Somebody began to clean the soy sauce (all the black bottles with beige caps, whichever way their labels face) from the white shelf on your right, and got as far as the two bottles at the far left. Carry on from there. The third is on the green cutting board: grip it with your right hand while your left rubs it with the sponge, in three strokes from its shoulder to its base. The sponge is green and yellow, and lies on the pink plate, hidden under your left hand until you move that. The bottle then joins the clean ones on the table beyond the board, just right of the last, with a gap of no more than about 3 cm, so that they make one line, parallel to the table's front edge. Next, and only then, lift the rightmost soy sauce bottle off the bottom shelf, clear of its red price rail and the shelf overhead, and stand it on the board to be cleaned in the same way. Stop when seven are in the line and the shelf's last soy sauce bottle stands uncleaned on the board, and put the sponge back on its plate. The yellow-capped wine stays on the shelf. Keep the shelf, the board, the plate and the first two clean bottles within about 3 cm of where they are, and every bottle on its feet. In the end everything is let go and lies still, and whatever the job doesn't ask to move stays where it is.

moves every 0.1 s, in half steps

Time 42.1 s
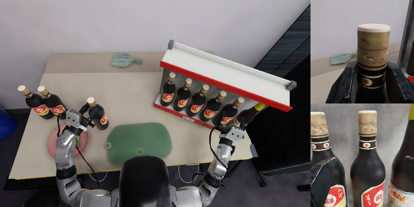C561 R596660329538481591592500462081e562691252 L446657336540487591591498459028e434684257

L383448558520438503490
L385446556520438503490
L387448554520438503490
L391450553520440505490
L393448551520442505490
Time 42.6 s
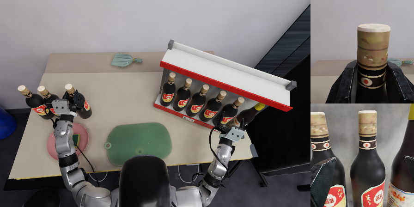C561 R596660329538481591592500462081e562691252 L421657350495486599600498505028e437681266

L424466534520460507490
L457484520520476509490
L486494505516490509490
L498484502516496509490
L502474496514500509490
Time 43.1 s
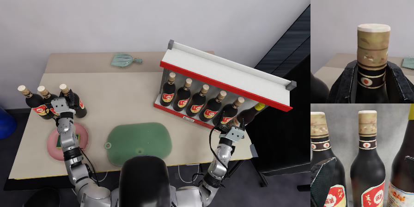C561 R596660329538481591592500462081e562691252 L413666355480488597598497520028e440682270

L502482498508500506490
L504494498502500504490
L504506500498500504490
L504504500
hold
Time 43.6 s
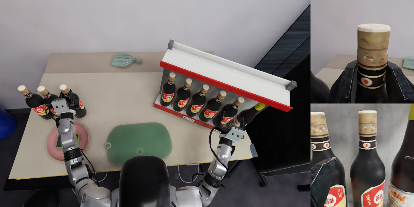C561 R596660329538481591592500462081e562691252 L413666354480487597598499520028e439682268

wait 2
L502502500498500502540
L502502498498502502540
L508500462498502502540
L516492425500502502527
L516490421494510502512
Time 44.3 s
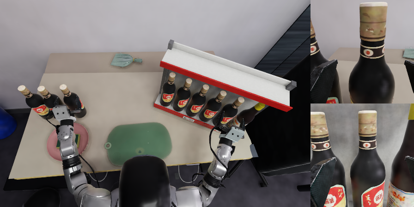C561 R596660329538481591592500462081e562691252 L414670348480492598598501520077e439685262

L515490439486520501505
L508508460472528503500
L506522468464534502500
L501532472460534502500
L498538470456534502500
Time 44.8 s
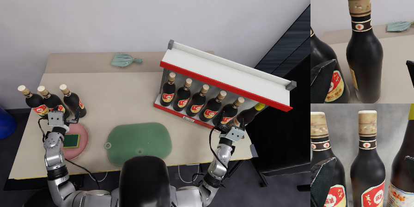C561 R596660329538481591592500462081e562691252 L416674337503517598600508496081e430679253

L498538470456534504500
L500540470456534504500
L500542470456534506500
L495536472459532510500
L491532472461532518500
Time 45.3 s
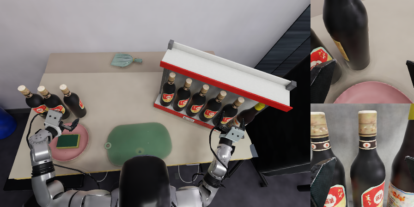C561 R596660329538481591592500462081e562691252 L417683331526550583594508466081e424667254

L492534470463532520500
L492532470463530524500
L490532469465530526500
L488528469464532530500
L486528469466532532500
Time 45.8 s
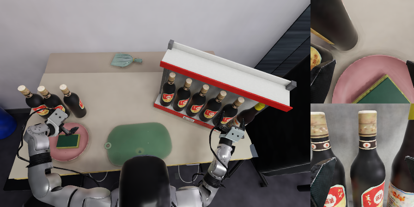C561 R596660329538481591592500462081e562691252 L417689326533574558579512440081e423659259

L486526467468532534500
L486526467470530537500
L484520469472532539500
L485516471474532539500
L485514473474534539500
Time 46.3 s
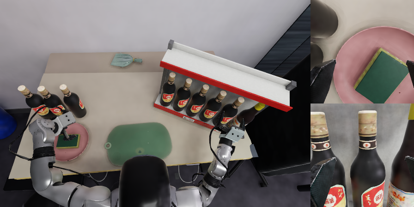C561 R596660329538481591592500462081e562691252 L417695320523592531556514418081e424657263

L485514473474534541500
L487512475476534541500
L489514475476534541500e500480502
L487510477478534539500e500478502
L485512475476534539500
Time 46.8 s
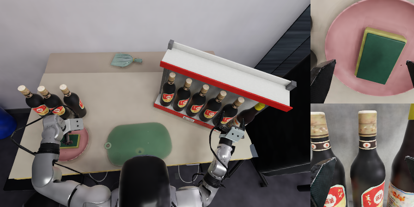C561 R596660329538481591592500462081e562691252 L416699314499600509526509404081e425654265

L487518475476534539500
L487512477478534541500
L491504490487522525500
L494496500495508512500
L494492504
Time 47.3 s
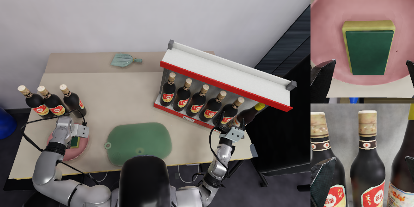C561 R596660329538481591592500462081e562691252 L415702311480598498506499400081e425654266

L494492504
L494490506
L494490506
L494490506
L496490506
L496490506
L496492504
L496492504
L496494504
L496492504
R511490525 L478514503
